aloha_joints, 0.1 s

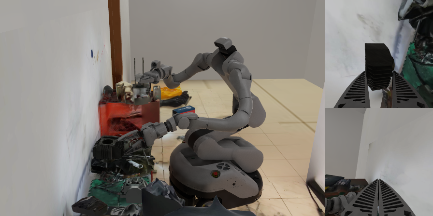R joints -15 -39 -34 -134 55 -35 -13, 593 111 476, 69 72 5, 71 -69 15, 0. L joints 36 43 17 -100 49 24 -24, 773 373 222, 97 8 -24, -24 -2 -97, 70. Camera 1066 1746 934, -32 -88 -34, -94 35 0
[0.627, 0.750, 0.303, -1.741, 0.854, 0.420, -0.412, 0.59, -0.267, -0.683, -0.588, -2.330, 0.955, -0.604, -0.234, 0.00]

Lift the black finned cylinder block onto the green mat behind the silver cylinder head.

[0.528, 0.663, 0.375, -1.521, 0.883, 0.400, -0.288, 0.25, -0.269, -0.683, -0.585, -2.332, 0.959, -0.607, -0.238, 0.00]
